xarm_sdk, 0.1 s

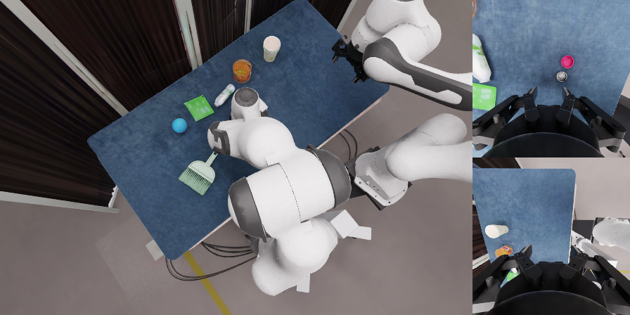R 336 -251 316, 1 0 -100, -100 -2 -1, 85. L 430 90 60, 0 0 -100, -99 -10 0, 56. Camera 157 336 1144, 18 -15 -97, -60 -80 1
right.set_servo_cartesian([336.5, -250.9, 315.8, -179.3, -0.2, -88.7])
right.set_gripper_position(849)
left.set_servo_cartesian([430.2, 90.2, 60.2, -179.7, 0.1, -84.2])
left.set_gripper_position(564)

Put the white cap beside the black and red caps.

left.set_servo_cartesian([445.7, 118.9, 56.0, -180.1, 0.1, -81.3])
left.set_gripper_position(563)
